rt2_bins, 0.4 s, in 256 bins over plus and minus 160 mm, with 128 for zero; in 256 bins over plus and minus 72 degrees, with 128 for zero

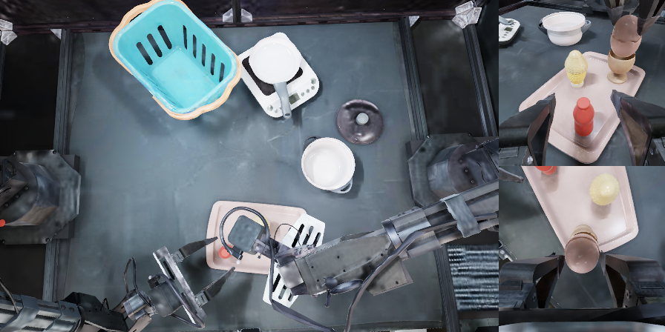R -148 -77 115, 1 2 -100, 86 -50 0, 40. L -141 56 77, 49 -84 -22, -87 -50 1, 61. Camera -94 4 739, 20 -2 -98, -4 -100 1

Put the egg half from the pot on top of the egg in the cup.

0 128 128 116 127 128 128 137 128 128 128 128 128 128 11
